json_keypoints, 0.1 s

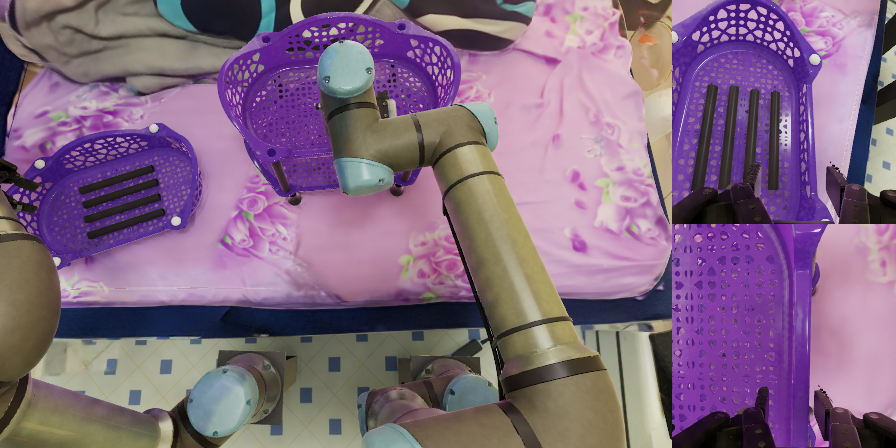R 501 15 277, 14 2 -99, -98 -11 -14, 40. L 389 681 239, -5 -45 -89, -92 -33 22, 57. Camera 121 1 1034, 27 3 -96, 2 -100 -3
{"right": {"points": [483.9, 12.8, 395.4, 530.6, 18.2, 281.0, 471.3, 11.6, 272.4]}, "left": {"points": [395.2, 735.1, 346.5, 353.8, 668.6, 247.9, 424.0, 694.1, 230.9]}}

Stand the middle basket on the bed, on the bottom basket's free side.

{"right": {"points": [483.3, 12.9, 377.5, 529.7, 18.3, 262.9, 470.6, 11.7, 254.4]}, "left": {"points": [395.2, 735.1, 346.5, 354.0, 668.6, 247.9, 423.8, 694.0, 231.0]}}
